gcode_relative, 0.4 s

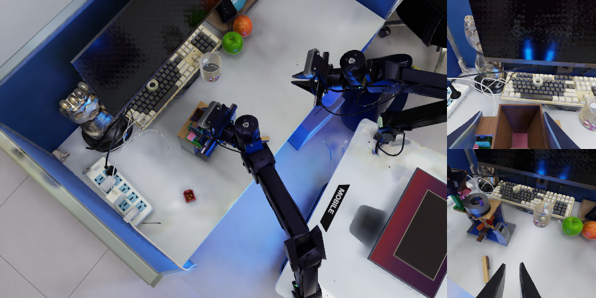R 340 -204 285, 84 26 -47, 29 -96 -2, 14. L 528 36 261, 96 -3 -28, -3 -100 0, 61. Camera 269 337 1332, 14 -23 -96, -86 -50 0

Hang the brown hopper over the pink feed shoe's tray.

T1 G91 G1 X0.0 Y0.0 Z0.0 A0.0 B0.0 C0.0 S13.9
T2 G91 G1 X5.2 Y-2.4 Z19.1 A-1.9 B-3.6 C0.5 S50.3
